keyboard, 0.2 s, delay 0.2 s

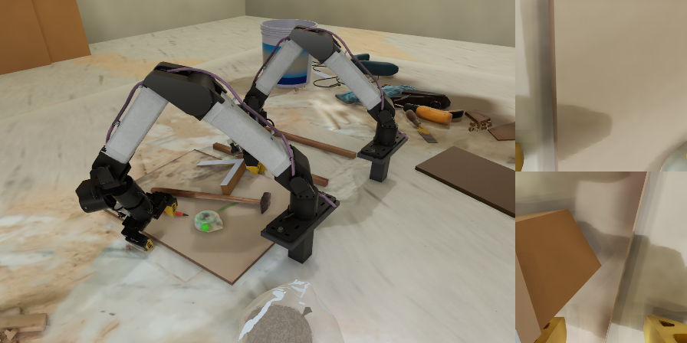R 2 628 1112, 0 92 -38, 45 34 83, 41. L -246 617 793, 27 90 36, 44 -44 78, 88. Camera 649, 0 49 87, 100 0 0

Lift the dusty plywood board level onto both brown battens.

R> s1 x1 L> r2 s3 k1 l1 x1
